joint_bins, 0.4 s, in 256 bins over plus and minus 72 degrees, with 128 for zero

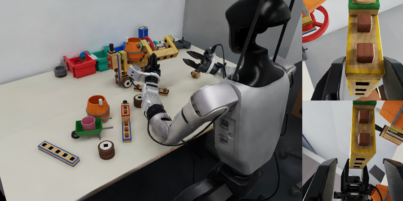R joints -23 -31 -3 7 100 34 26, 370 -118 182, 71 60 37, 50 -5 -87, 44. L joints -39 17 -11 15 -98 17 -19, 414 30 198, 72 -56 40, -48 0 88, 31. Camera -325 574 625, 67 -49 -57, -59 -81 0

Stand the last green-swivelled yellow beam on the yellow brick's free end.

112 91 135 151 90 160 192 141 134 142 129 125 137 154 103 0
